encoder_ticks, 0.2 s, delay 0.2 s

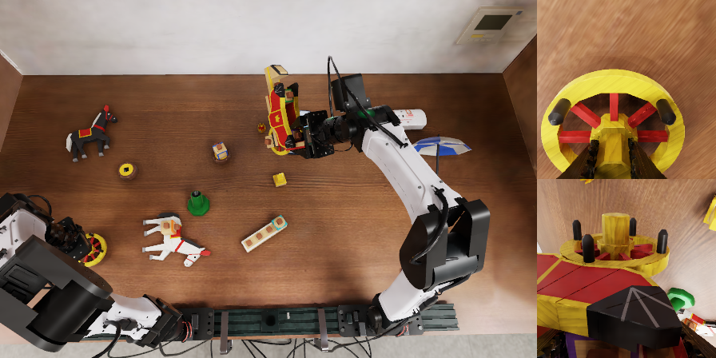R joints 14 104 87 -44 -34 91, 409 -51 178, 26 63 -73, -86 -19 -47, 47. L joints 51 97 59 -50 0 -76, 181 475 46, 2 2 -100, 80 60 3, 18. Camera 14 29 860, 39 -2 -92, -2 -100 1
2205,3232,3034,1552,1667,3085,47,2625,3153,2717,1483,2048,1179,18

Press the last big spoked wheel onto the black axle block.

2205,3232,3034,1552,1668,3085,1,2533,3097,2749,1488,2125,1170,0
